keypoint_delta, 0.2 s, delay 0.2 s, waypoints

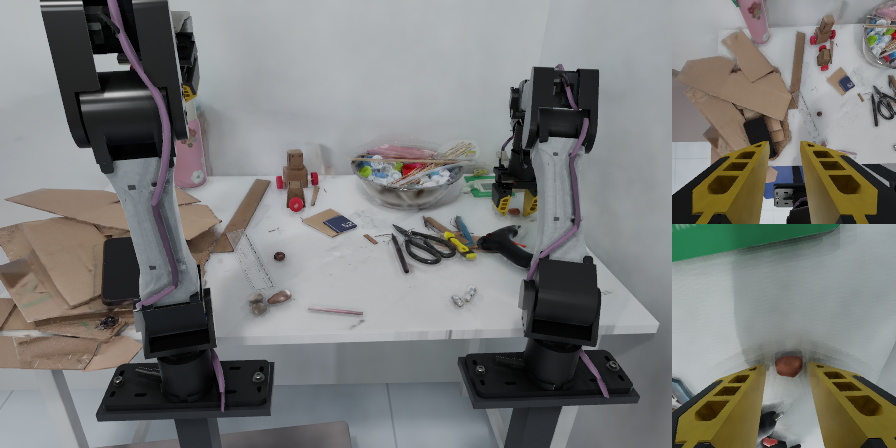R 382 496 965, -1 100 -2, 100 1 -2, 41. L -242 192 749, -2 88 48, 100 1 2, 30. Camera 509, 0 48 88, 100 0 0

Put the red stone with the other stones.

R501500501506500505497500506 L500500500495501498504501499
